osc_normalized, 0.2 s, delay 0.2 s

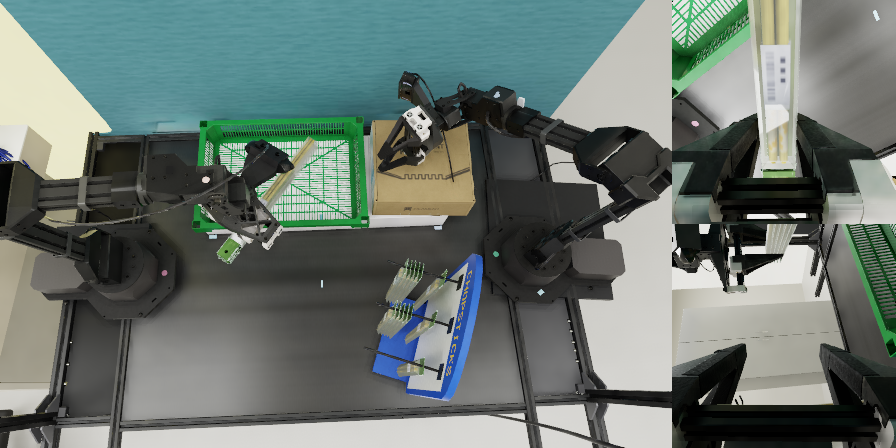R 146 -106 250, -50 85 -12, 6 -11 -99, 56. L 24 156 228, -1 1 -100, -58 -81 0, 21. Camera -251 1 1032, 33 -1 -95, -4 -100 0

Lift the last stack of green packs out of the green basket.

[0.000, 0.000, 0.000, 0.000, 0.000, 0.000, -1.00, -0.021, -0.063, 0.002, -0.003, -0.001, 0.220, 1.00]
